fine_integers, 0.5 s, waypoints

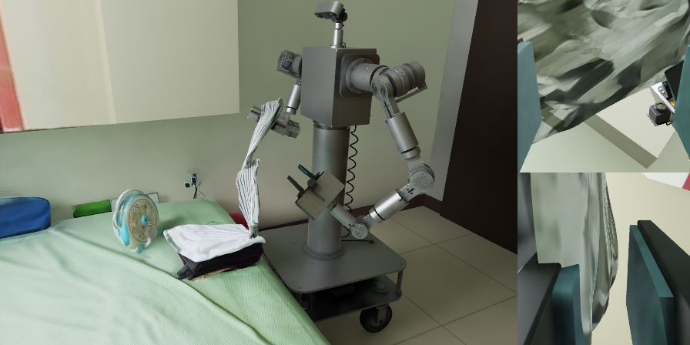R 341 103 604, 40 91 7, -82 39 -43, 12. L 312 305 471, 56 -60 57, -79 -17 59, 45. Camera 855 1408 923, -33 -88 -34, -94 35 0
34140,10281,60387,-10953,10601,5748,1170,31151,30540,47144,10510,-118,13861,4548

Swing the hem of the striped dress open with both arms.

34688,11768,62708,-9757,11694,7081,0,31265,29968,48096,9986,-447,15801,4426
